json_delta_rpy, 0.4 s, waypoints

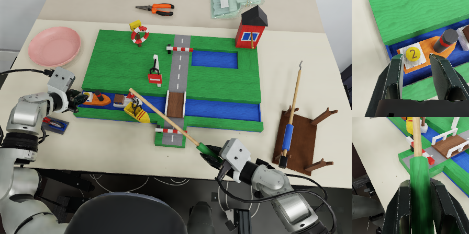R 242 -98 110, 45 81 -38, 87 -49 0, 18. L 397 284 68, 65 -25 -72, -34 -94 2, 28. Camera 79 -37 660, 42 4 -91, 9 -100 0

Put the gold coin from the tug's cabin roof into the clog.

{"right": {"position": {"x": -0.1, "y": -0.2, "z": -0.3}, "rotation": {"roll": 0.1, "pitch": 0.0, "yaw": -0.1}, "grip": 0.00}, "left": {"position": {"x": 9.3, "y": -1.3, "z": -18.5}, "rotation": {"roll": 0.3, "pitch": -0.7, "yaw": 0.3}}}
